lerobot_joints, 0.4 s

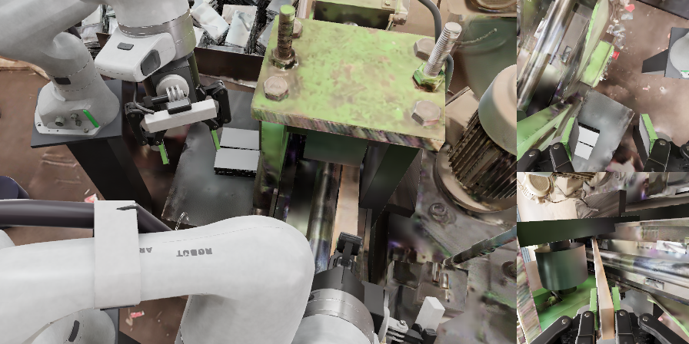R joints 28 -27 -42 -138 35 126 -6, 497 -307 374, 35 65 -68, -27 -62 -74, 17. L joints -55 -20 3 -128 -10 125 33, 294 -125 409, 6 -34 -94, -98 -18 0, 74. Camera 347 -490 974, 7 48 -87, 99 -14 0
{"right_j1.pos": 27.7, "right_j2.pos": -26.5, "right_j3.pos": -41.9, "right_j4.pos": -137.8, "right_j5.pos": 35.4, "right_j6.pos": 125.8, "right_j7.pos": -6.5, "right_grip.pos": 19, "left_j1.pos": -55.0, "left_j2.pos": -20.4, "left_j3.pos": 2.5, "left_j4.pos": -128.3, "left_j5.pos": -9.9, "left_j6.pos": 124.6, "left_j7.pos": 32.7, "left_grip.pos": 85}

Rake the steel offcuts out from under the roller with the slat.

{"right_j1.pos": 25.6, "right_j2.pos": -27.7, "right_j3.pos": -41.9, "right_j4.pos": -132.7, "right_j5.pos": 26.9, "right_j6.pos": 118.7, "right_j7.pos": -1.4, "right_grip.pos": 0, "left_j1.pos": -55.0, "left_j2.pos": -20.4, "left_j3.pos": 2.5, "left_j4.pos": -128.3, "left_j5.pos": -9.9, "left_j6.pos": 124.6, "left_j7.pos": 32.7, "left_grip.pos": 85}
